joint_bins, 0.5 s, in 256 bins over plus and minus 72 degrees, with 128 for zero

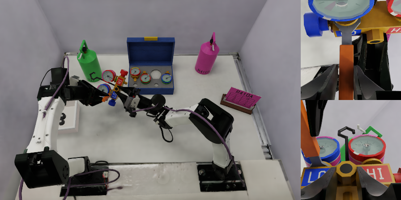R joints 52 113 58 72 -18 -40, 315 148 230, 32 91 27, 61 -42 68, 22. L joints 5 72 68 -56 38 -55, 280 208 238, 47 -58 -66, 56 -38 73, 16. Camera -173 20 939, 52 -1 -85, -2 -100 0

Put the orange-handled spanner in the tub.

128 128 128 128 128 127 0 128 128 128 128 128 128 0
